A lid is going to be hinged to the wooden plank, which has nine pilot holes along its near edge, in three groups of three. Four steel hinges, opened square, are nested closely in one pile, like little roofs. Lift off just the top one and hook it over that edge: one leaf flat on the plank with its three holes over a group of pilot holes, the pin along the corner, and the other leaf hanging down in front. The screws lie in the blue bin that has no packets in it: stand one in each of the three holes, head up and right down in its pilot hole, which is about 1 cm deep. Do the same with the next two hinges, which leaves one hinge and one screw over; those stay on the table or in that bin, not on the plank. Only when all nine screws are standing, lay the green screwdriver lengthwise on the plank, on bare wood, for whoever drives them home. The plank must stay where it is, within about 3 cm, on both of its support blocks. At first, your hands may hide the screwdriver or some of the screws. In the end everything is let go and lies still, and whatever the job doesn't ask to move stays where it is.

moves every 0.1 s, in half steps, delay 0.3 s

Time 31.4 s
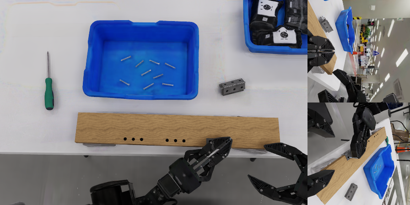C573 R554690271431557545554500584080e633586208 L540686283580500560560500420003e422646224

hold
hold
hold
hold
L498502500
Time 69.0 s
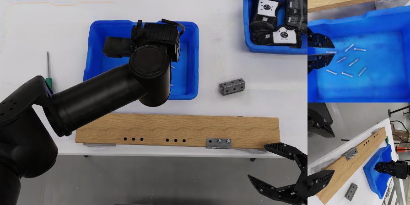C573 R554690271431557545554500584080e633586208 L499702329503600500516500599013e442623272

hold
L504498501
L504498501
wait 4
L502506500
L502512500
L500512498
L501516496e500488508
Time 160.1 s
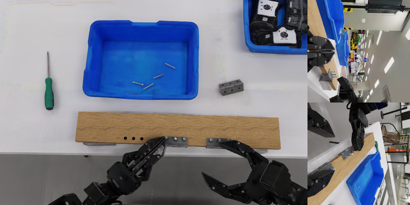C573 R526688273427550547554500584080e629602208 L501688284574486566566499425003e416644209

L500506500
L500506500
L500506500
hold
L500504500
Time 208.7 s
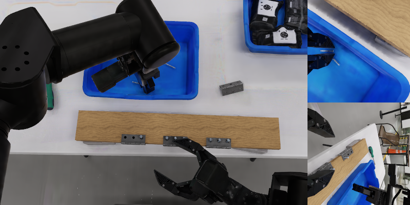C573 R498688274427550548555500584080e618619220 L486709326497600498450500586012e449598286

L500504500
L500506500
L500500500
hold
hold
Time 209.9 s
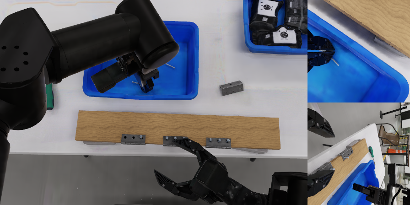C573 R498688274427550548555500584080e618619220 L486709326497600498449500586003e448598286

L500500500500500500506
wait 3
L502478502497490493500
L501458504495480487500
L497444516494474482500
L499446516492470480500
L497466514494482489500
L498488510499494496500
L502498502
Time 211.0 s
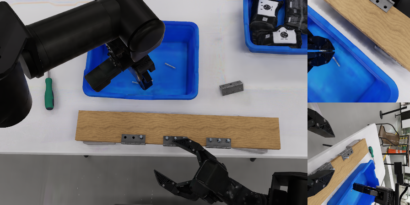C573 R498688274427550548555500584080e618619220 L486702326508599493438510578003e442596286

hold
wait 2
L497482503496488491500
L497464503490474481500
L492458507488468479500
L493462503488470479500
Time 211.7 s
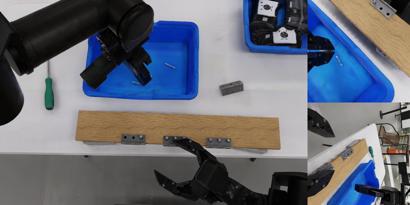C573 R498688274427550548555500584080e618619220 L486698327514599491433516573003e438595286

L492468498486470479500
L493472496484470478500
L493480494484470480500e465500490
L494486490484470480500e464502488
L488492491484472480500
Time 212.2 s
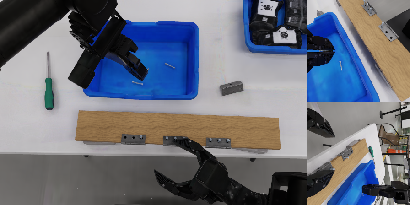C573 R498688274427550548555500584080e618619220 L486689327536593487422537550003e428594284

L490494488484472480500
L493496484482472480500
L494496482482472480500
L494498480480472479500
L491500477480474479500
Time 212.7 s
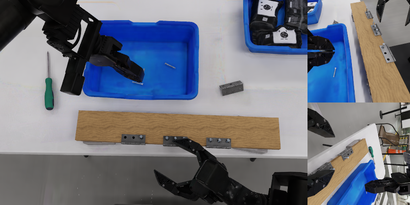C573 R498688274427550548555500584080e618619220 L485685324556581485422558522003e418597280

L493500476480474479500
L491500476478474479500
L492498472476476478500
L490496471476474480500
L488496471476476480500
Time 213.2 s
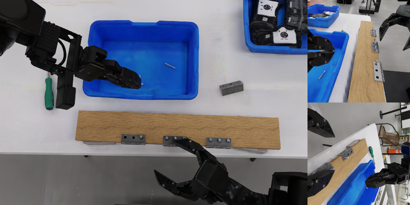C573 R498688274427550548555500584080e618619220 L484683319575566488433574491003e408603272

L491496467476478480500
L492492470476478478500
L487494466476478480500
L491490467474478480500
L491490465474478480500
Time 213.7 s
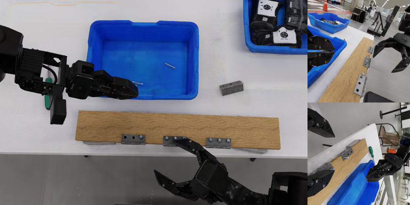C573 R498688274427550548555500584080e618619220 L482681313588547494454580461003e401608264

L491490465474480478500
L489488465474480478500
L491488467474480480500
L491488467474480480500
L495488468474482478500
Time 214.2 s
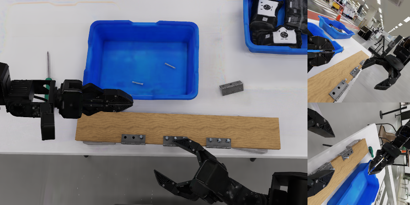C573 R498688274427550548555500584080e618619220 L480677306596528505481575437003e394611254

L495490468474482478500
L495492468472480479500
L495496466472480479500
L498500465472482479500
L498502465472482478500
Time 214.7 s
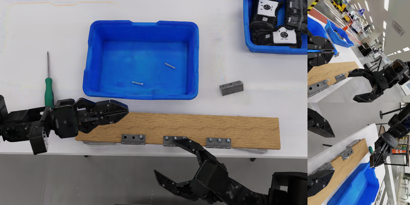C573 R498688274427550548555500584080e618619220 L478673299598512519508559420003e390613246

L497506467472482479500
L499510467470482479500
L503514468470482479500
L505520468472482479500e506526464
L510526474473482482500e514532466
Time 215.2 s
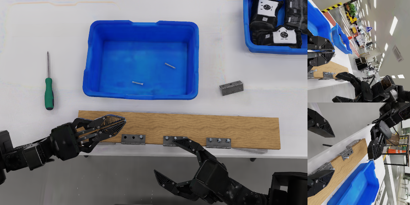C573 R498688274427550548555500584080e618619220 L476673292594500535533533412003e388616238

L511530480477486485500
L509526486482490488500
L506524489489494494500
L505520495495496497500
L506516501496498499500
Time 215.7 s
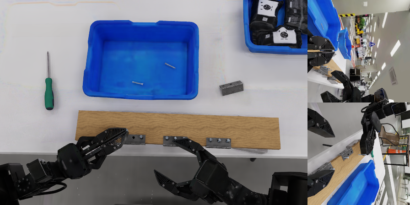C573 R498688274427550548555500584080e618619220 L477678287587496550550506413003e390622232

L504516501
L504516499496498499500
L504512499
L505508497
L502506498e506510489
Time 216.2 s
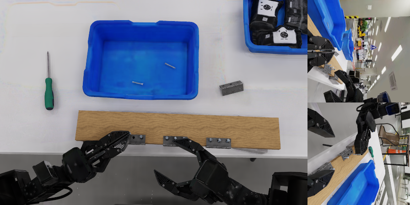C573 R498688274427550548555500584080e618619220 L478683287585497552552501415003e393626231

L502504498e505508487
hold
hold
hold
hold
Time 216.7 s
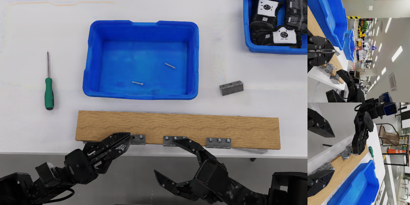C573 R498688274427550548555500584080e618619220 L479685286585497553553500415003e395628229

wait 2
L500506502
L500510502
L500508500
L498508500
L500504500
L500504498
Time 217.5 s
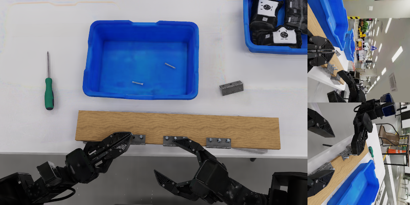C573 R498688274427550548555500584080e618619220 L479687287585497553553500415003e396629229

hold
L500502498
hold
Le500504490
Le500502490
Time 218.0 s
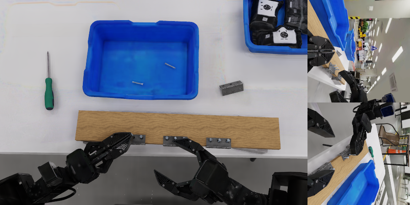C573 R498688274427550548555500584080e618619220 L479688287585497553553500415003e397630229

hold
hold
hold
hold
hold
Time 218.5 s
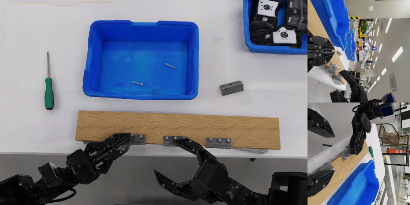C573 R498688274427550548555500584080e618619220 L479688287585497553553500415003e397630228

hold
hold
hold
hold
L498502500
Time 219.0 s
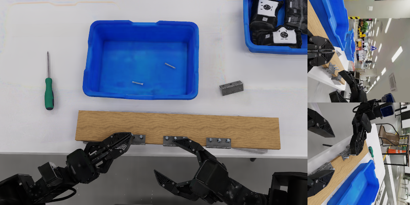C573 R498688274427550548555500584080e618619220 L479688287585497553553500415003e397630228

L496502499
L496502499
L498502500
hold
L500504500
L500504500
L500504500
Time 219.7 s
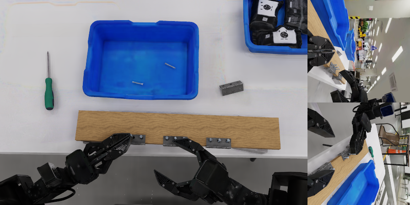C573 R498688274427550548555500584080e618619220 L478688286585497553553500415003e397631228

L500506500
L500506502e505506487
L500508502e505506487
L498508502
L500508500
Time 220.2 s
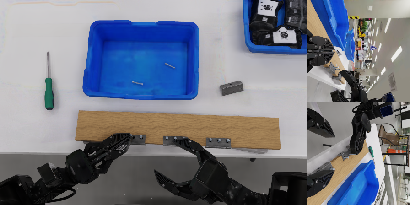C573 R498688274427550548555500584080e618619220 L478688286585496552552500415003e398631227

L500506500
L500508500
L500510500
L500510500
L500510502
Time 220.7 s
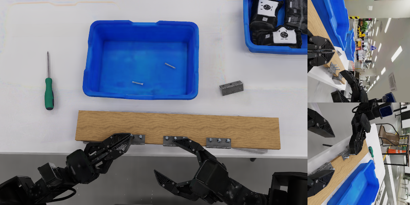C573 R498688274427550548555500584080e618619220 L478689287585496553553500415003e398632226

L500506502
hold
hold
hold
L500500500500500500514
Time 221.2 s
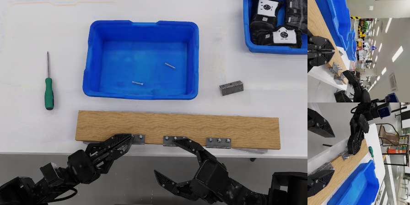C573 R498688274427550548555500584080e618619220 L479691287585497553553500415003e400633226

L500500500500500500511
L500500500500500500508
hold
hold
hold
hold
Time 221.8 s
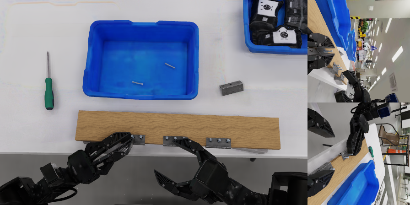C573 R498688274427550548555500584080e618619220 L479691287585497553553500415013e399632226

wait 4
L492478500499506506500
L484456500497512514500
L481450520502518521500
L496456528503522525500
L502468537502522527500
L503476542502522529500
L508482547504520529500
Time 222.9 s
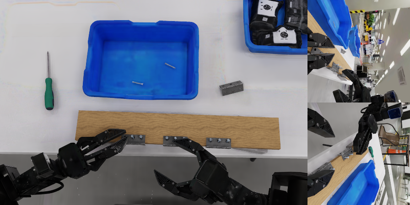C573 R498688274427550548555500584080e618619220 L476686288589509544544505410013e388621229

L507486551504520529500
L511488552501518531500
L508490555503516533500
L511488554503518531500
L509490553503516531500
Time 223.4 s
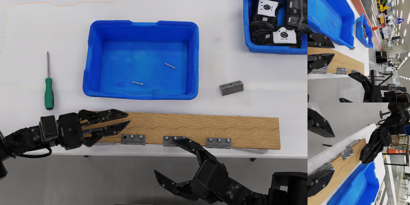C573 R498688274427550548555500584080e618619220 L477684298590535526523514404013e382606236

L513490554503514533500
L513490552501514533500
L515488552501514533500e524504542
L513490552503512533500e529506547
L516490549503510533500
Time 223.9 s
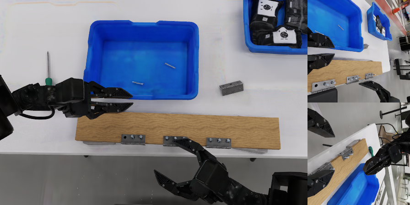C573 R498688274427550548555500584080e618619220 L478684310578562514504517402013e383601245

L513494544501512535500
L514500540501512535500
L509508541501508535500
L509520533501508535500
L510526529500508537500
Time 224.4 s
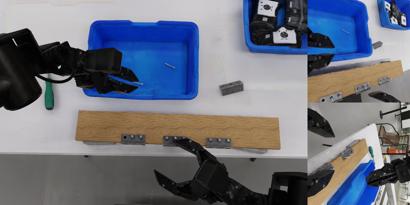C573 R498688274427550548555500584080e618619220 L481684321555583506487516402013e392602258

L509534523498506536500
L509536523498506536500
L505538513497504534500
L504532509496502528500
L499528506497502522500e551512517
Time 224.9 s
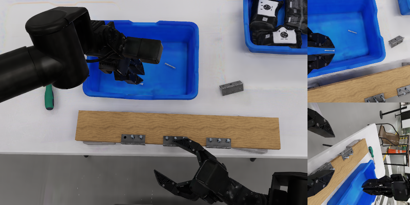C573 R498688274427550548555500584080e618619220 L483691328525597502476508403013e408602273

L496516507499502514500e533510509
L500516500501500506500
L498516500501500506500
L499516496
L498516498501502504500
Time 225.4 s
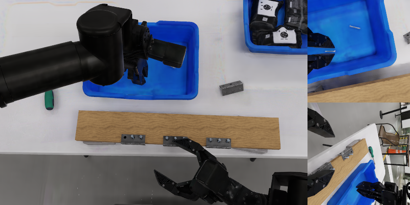C573 R498688274427550548555500584080e618619220 L484698330506600499472501404013e423603280

L498516500501502506500
L500516498
L498508500
hold
hold
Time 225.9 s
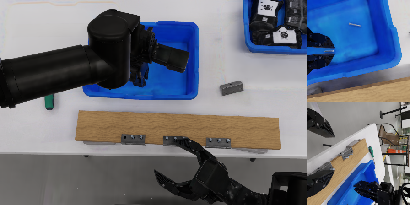C573 R498688274427550548555500584080e618619220 L484702329501600500471500404013e426604280

hold
L500506502502500500500
L498512502502498500500
L498510500
L498510502
L499512504500498500500
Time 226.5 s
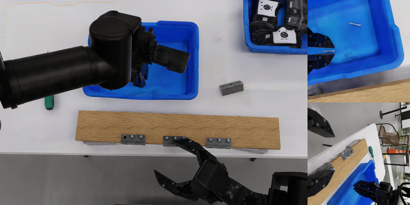C573 R498688274427550548555500584080e618619220 L484703329501600500472501404013e426605280

L500510500
L500510500500498500500
L500512502
L500510500
L500508500
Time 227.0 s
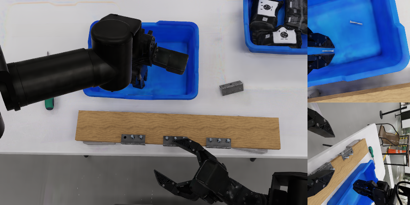C573 R498688274427550548555500584080e618619220 L483706330500600500473500404013e427606280

L500508500
L500508500
L502506500
L502504500
L502504500
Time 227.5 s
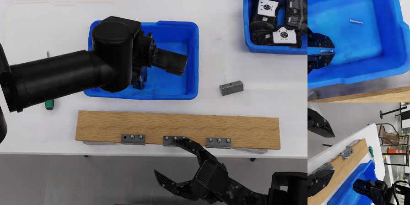C573 R498688274427550548555500584080e618619220 L483708330500600500474500404013e428607279

L502504500
L502504500
L500504500
L500504500
L500504500
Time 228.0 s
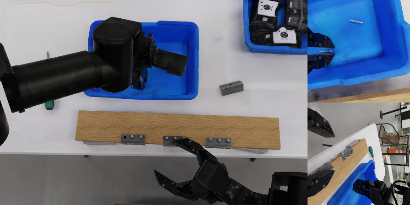C573 R498688274427550548555500584080e618619220 L483709330500600500474500404013e428608279

L500500500
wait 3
L500500500500500500495
L500500500500500500495
L500500500500500500495
L500500500500500500495
L500500502500500500495
L500500502500500500495
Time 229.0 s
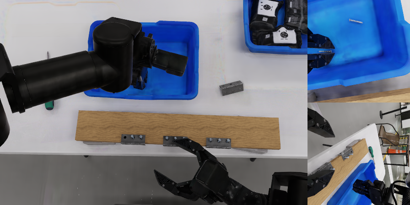C573 R498688274427550548555500584080e618619220 L483709330500600500473500404009e429608279

hold
hold
hold
L500500500500500500506
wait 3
L499478504499496494500
L500458508501492486500
L499446516505490477500
L503446513506490471500
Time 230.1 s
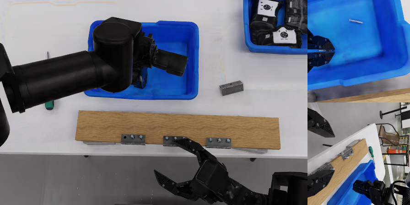C573 R498688274427550548555500584080e618619220 L483709330501600500474500404004e427608279

L500454502505490468500
L501458494505490468500
L497462487504490470500
L498460481505492468500
L495462478507492469500
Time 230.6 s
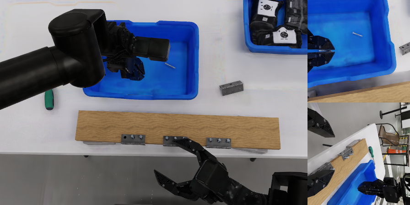C573 R498688274427550548555500584080e618619220 L483697332523597505484509402004e413606274

L493462476507490469500
L494464470505492468500
L494466470505492468500
L493468468504490470500
L491470465504490470500
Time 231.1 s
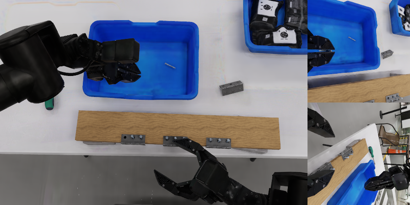C573 R498688274427550548555500584080e618619220 L482688328549586513496518402004e396605260

L490474461503492470500
L489480459503490470500
L487482456503488470500e469492438
L486484452503488470500e472492441
L486486450503486470500
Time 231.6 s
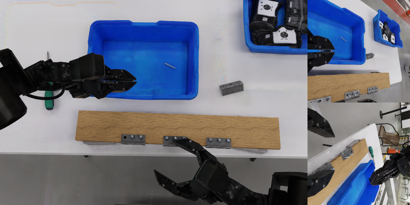C573 R498688274427550548555500584080e618619220 L480679320570568522510521403004e384603245

L487488448503486470500
L487490446501486469500
L483494445500484471500
L481496447502484474500
L483496445502484472500
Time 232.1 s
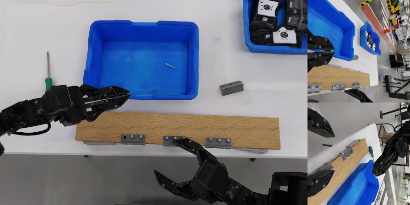C573 R498688274427550548555500584080e618619220 L477674308583544534528519406004e378600232

L483500445500482471500
L485506446500482473500
L491518449500480473500
L494528452500478473500
L498540463499482477500
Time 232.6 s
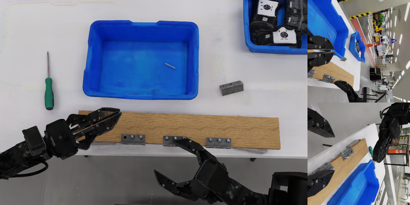C573 R498688274427550548555500584080e618619220 L473671296585521549547512413004e377603225

L499542477500486484500
L499534487500486490500
L500524490501490494500
L503518497501496496500e520528484
L502518502500496498500
